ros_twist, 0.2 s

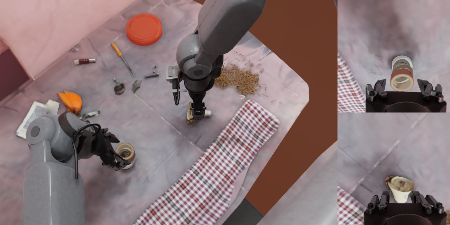R 402 -220 20, -5 -6 -100, 75 -66 0, 45. L 443 36 68, -10 -39 -92, 97 -26 0, 72. Camera 116 171 968, 33 -31 -89, -69 -73 0

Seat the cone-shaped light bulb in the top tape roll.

right_twist: {linear: {x: 0.002, y: 0.060, z: 0.115}, angular: {x: 0.09, y: -0.04, z: 0.00}}
right_gripper: {position: 0.000}
left_twist: {linear: {x: 0.065, y: 0.015, z: 0.111}, angular: {x: 0.01, y: 0.02, z: 0.00}}
left_gripper: {position: 0.072}
